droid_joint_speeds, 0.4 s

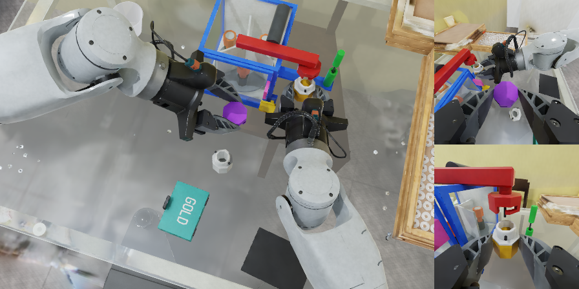R joints 100 61 -129 -100 37 14 -29, 537 -90 91, 93 19 -31, 21 -98 1, 40. L joints 32 -34 -22 -109 -48 34 -37, 404 16 189, 14 -75 -65, -98 -19 0, 40. Camera 123 -42 834, 32 10 -94, 30 -95 0

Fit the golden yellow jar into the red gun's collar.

[0.06, 0.04, -0.01, 0.10, -0.01, -0.01, 0.03, 1.00, 0.00, 0.00, 0.00, 0.00, 0.00, 0.00, 0.00, 1.00]
